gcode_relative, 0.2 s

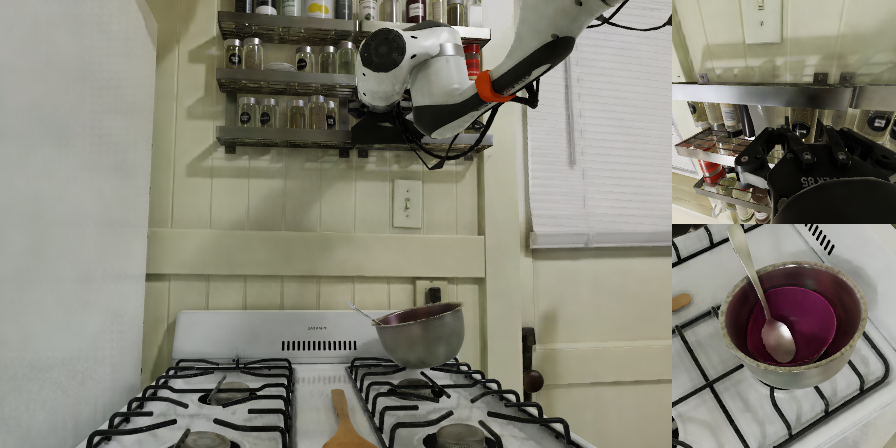R 786 -115 544, 76 -64 4, 64 76 1, 43. Camera 47 529 209, 81 -58 9, -58 -82 0

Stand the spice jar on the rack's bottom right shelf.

G91 G1 X0.6 Y0.3 Z-5.6 A0.2 B0.0 C-0.2 S3.3
